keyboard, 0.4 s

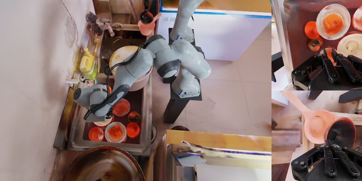R 94 1001 1271, -1 98 -21, -1 -21 -98, 4. L -168 1142 399, 40 92 -2, -91 40 7, 21. Camera 1211, 1 89 46, 100 -1 0

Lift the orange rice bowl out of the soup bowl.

R> d9 f13 w22 i1 q1 x3 L> a6 f37 s16 e6
